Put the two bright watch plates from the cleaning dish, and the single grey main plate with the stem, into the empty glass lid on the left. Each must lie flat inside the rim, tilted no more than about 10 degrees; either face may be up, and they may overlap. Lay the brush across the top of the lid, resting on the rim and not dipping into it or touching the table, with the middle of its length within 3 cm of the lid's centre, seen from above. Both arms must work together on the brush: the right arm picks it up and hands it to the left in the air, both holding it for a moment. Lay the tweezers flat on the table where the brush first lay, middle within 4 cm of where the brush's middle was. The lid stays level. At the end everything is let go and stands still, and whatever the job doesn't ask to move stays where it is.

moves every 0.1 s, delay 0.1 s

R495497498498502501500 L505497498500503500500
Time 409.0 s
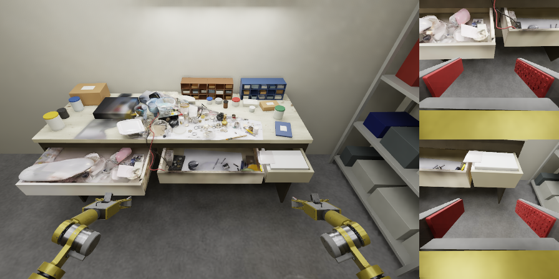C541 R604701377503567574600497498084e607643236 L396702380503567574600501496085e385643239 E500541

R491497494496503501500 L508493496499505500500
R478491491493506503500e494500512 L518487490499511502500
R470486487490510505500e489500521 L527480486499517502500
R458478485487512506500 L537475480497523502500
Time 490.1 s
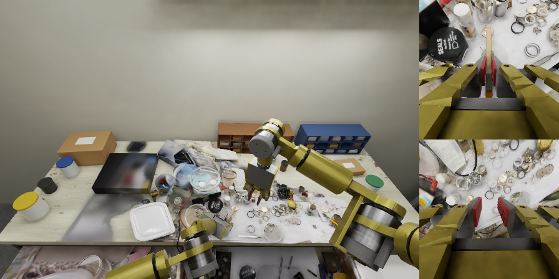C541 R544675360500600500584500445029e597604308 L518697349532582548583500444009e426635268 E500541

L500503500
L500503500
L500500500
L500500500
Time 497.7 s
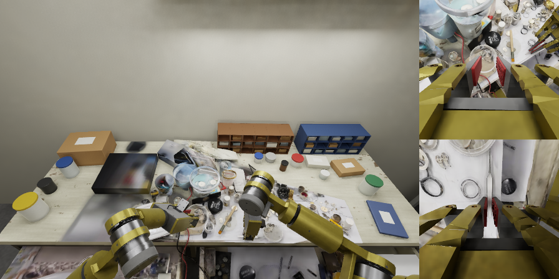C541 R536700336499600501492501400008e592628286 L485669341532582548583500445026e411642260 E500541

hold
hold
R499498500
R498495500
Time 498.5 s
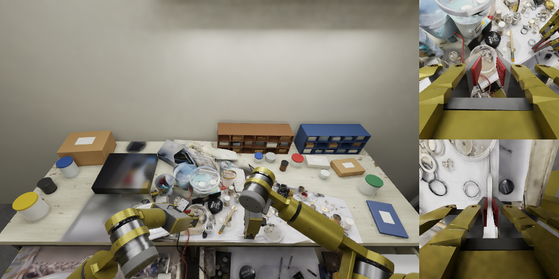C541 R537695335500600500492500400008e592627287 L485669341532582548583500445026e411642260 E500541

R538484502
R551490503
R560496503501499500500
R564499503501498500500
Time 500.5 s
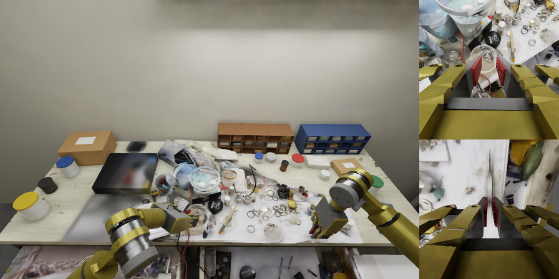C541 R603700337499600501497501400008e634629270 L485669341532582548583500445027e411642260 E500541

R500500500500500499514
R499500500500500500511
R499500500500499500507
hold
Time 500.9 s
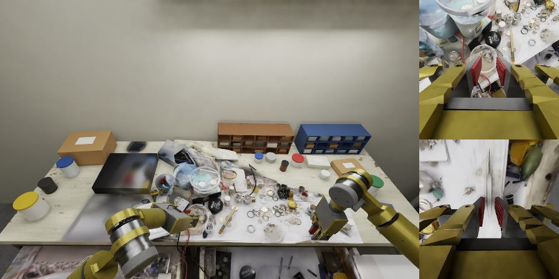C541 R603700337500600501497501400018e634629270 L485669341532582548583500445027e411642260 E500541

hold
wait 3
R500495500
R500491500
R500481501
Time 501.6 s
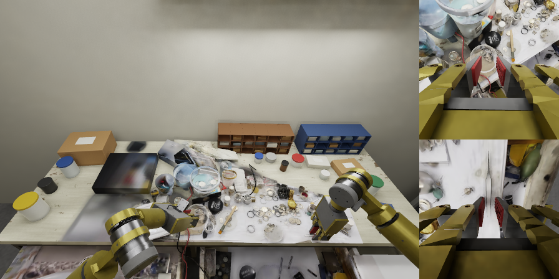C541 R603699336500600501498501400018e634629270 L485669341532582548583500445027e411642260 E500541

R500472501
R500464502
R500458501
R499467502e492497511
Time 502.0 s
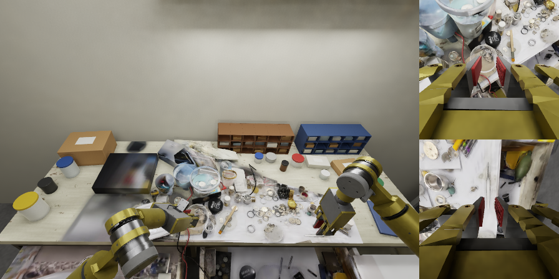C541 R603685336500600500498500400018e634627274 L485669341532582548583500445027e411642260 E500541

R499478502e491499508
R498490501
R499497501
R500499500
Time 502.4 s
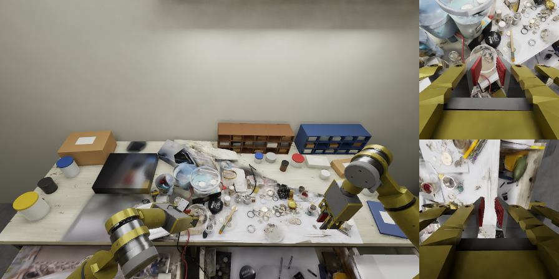C541 R603677337500600501498501400018e632626277 L485669341532582548583500445027e411642260 E500541

hold
hold
hold
hold
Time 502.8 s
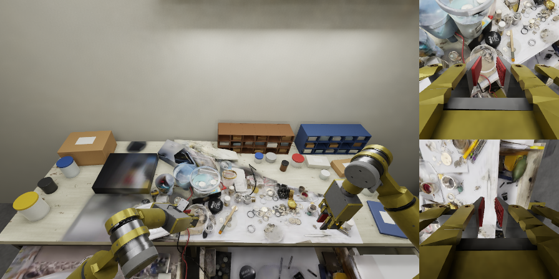C541 R603677337500600501498501400018e632626277 L485669341532582548583500445027e411642260 E500541

hold
hold
hold
hold
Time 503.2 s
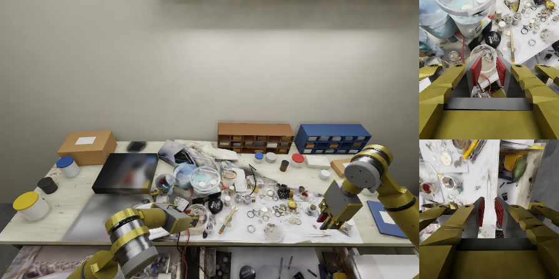C541 R603677337500600501498501400018e632626277 L485669341532582548583500445027e411642260 E500541

hold
hold
hold
hold
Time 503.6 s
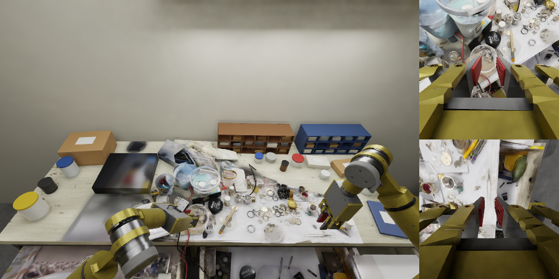C541 R603677337500600501498501400018e632626277 L485669341532582548583500445027e411642260 E500541

done
